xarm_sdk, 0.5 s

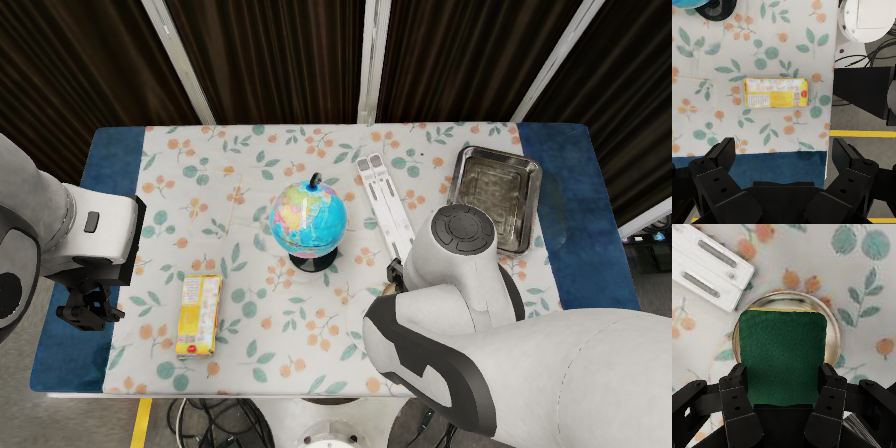R 364 -169 84, 0 0 -100, -66 -76 0, 54. L 337 254 302, 0 0 -100, -100 1 0, 85. Camera 173 -35 845, 41 1 -91, 0 -100 -1
right.set_servo_cartesian([363.6, -168.9, 83.7, -179.9, 0.0, -41.0])
right.set_gripper_position(544)
left.set_servo_cartesian([337.3, 254.2, 302.2, -179.9, 0.2, -90.4])
left.set_gripper_position(849)

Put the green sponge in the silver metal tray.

right.set_servo_cartesian([413.2, -203.1, 83.3, -180.2, 0.2, -52.1])
right.set_gripper_position(143)
